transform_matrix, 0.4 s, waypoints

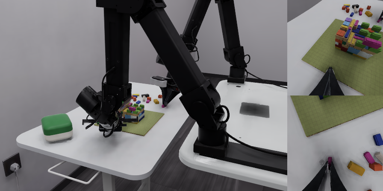R 251 -109 16, 16 39 -91, 93 -37 1, 6. L 345 155 16, 34 -75 -57, -91 -42 1, 0. Camera -72 841 409, 38 -86 -34, -91 -40 0
right matrix: 0.330 0.930 0.162 0.251 0.844 -0.368 0.390 -0.109 0.422 0.008 -0.907 0.016; gripper: 0.006
left matrix: 0.244 -0.910 0.337 0.345 -0.512 -0.415 -0.752 0.155 0.824 0.011 -0.567 0.016; gripper: 0.000

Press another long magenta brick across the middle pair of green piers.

right matrix: 0.343 0.925 0.165 0.253 0.839 -0.380 0.389 -0.103 0.423 0.005 -0.906 0.030; gripper: 0.001
left matrix: 0.249 -0.906 0.342 0.345 -0.512 -0.422 -0.748 0.155 0.822 0.011 -0.569 0.016
